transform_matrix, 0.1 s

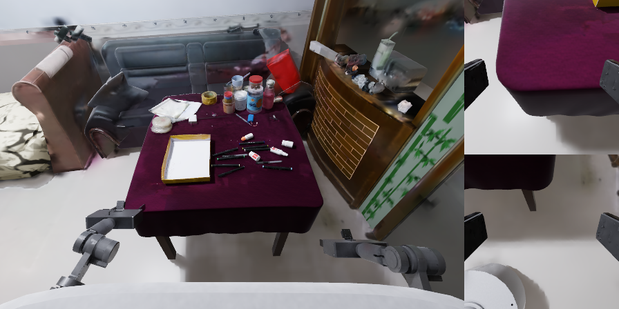R 408 -377 55, 49 1 -87, -1 -100 -1, 94. L 560 436 54, 75 3 -66, 2 -100 -2, 94. Base. Head 0 45. Camera 60 1 874, 71 1 -71, 0 -100 -1
right matrix: 0.871 -0.009 0.492 0.408 -0.015 -1.000 0.008 -0.377 0.492 -0.014 -0.871 0.055; gripper: 0.094
left matrix: 0.657 0.017 0.754 0.560 -0.006 -1.000 0.028 0.436 0.754 -0.023 -0.656 0.054; gripper: 0.094
base: 0.000 0.000 0.000
head: 0.000 0.782

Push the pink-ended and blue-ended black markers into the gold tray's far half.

right matrix: 0.900 -0.018 0.436 0.364 -0.023 -1.000 0.005 -0.370 0.436 -0.015 -0.900 0.053
left gripper: 0.093
base: 0.000 0.000 -0.002
